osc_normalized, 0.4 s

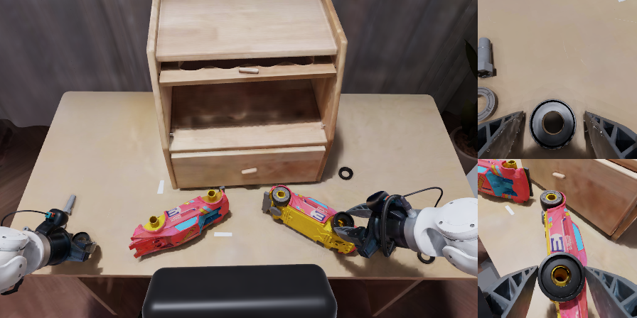R 337 -241 138, 44 54 -71, 77 -64 0, 47. L 357 362 22, 49 -19 -85, -36 -93 0, 60. Camera -4 2 853, 58 -2 -81, -2 -100 1

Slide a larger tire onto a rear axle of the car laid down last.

[0.003, 0.002, -0.034, 0.000, 0.000, 0.000, 0.98, 0.001, -0.003, 0.000, 0.000, 0.000, 0.000, -0.41]
